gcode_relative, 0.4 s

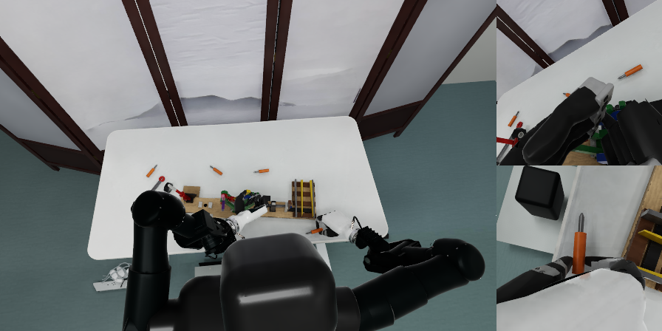R 280 -272 41, -12 48 -87, 97 25 1, 12, tips -18 144 184, -14 176 188, -25 143 149, -46 148 144, -68 151 138. L 396 -10 178, 89 17 -42, -9 -85 -53, 15, tips 45 122 189, 45 179 195, 49 130 149, 69 135 140, 89 138 130. Camera -7 12 1143, 47 -3 -88, -7 -100 0

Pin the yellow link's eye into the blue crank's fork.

T1 G91 G1 X0.0 Y0.0 Z0.0 A0.0 B0.0 C0.0 S0.0
T2 G91 G1 X0.4 Y-0.4 Z-0.3 A0.0 B0.0 C0.0 S0.0
